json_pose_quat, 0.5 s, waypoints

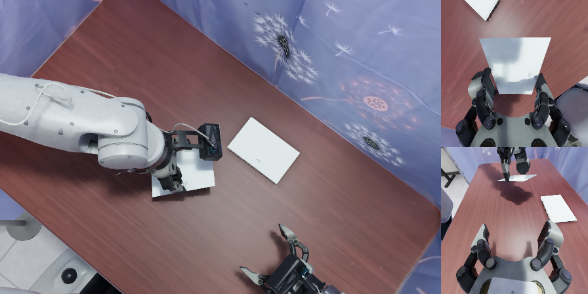R 333 -157 106, 12 95 -30, 99 -13 -3, 108. L 364 66 90, 9 -30 -95, -74 -66 14, 84. Camera 311 -64 956, 16 10 -98, 58 -81 1
{"right": {"position": [0.333, -0.157, 0.106], "rotation": [0.397, -0.614, -0.525, -0.435], "gripper": 0.108}, "left": {"position": [0.364, 0.066, 0.090], "rotation": [0.123, 0.905, -0.392, 0.105], "gripper": 0.084}}

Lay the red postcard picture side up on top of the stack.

{"right": {"position": [0.329, -0.096, 0.110], "rotation": [0.456, -0.556, -0.550, -0.425], "gripper": 0.114}, "left": {"position": [0.346, 0.072, 0.107], "rotation": [0.235, 0.842, -0.432, 0.220], "gripper": 0.077}}
